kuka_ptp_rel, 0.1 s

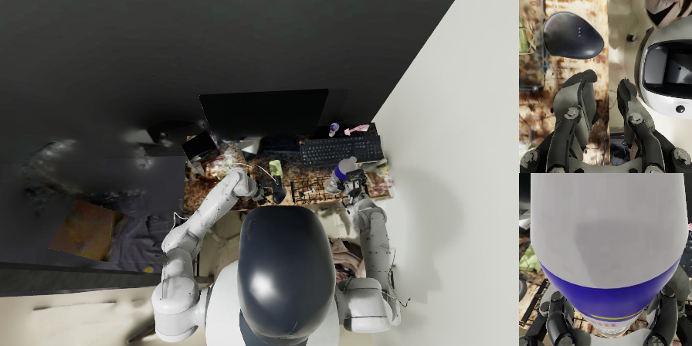R joints -92 -57 100 -101 -55 -18 18, 513 -350 214, 94 27 -22, 28 -96 -1, 81. L joints 42 -75 -42 -80 41 -43 -72, 419 -9 124, -2 -50 -87, -99 -9 7, 20. Camera 63 23 1266, 39 0 -92, -1 -100 -1

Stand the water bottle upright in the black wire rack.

R: PTP_REL {A1 0.09, A2 -0.04, A3 -0.19, A4 0.54, A5 -0.18, A6 -0.15, A7 -0.44}
R: GRIP(60.1)
L: GRIP(20.8)
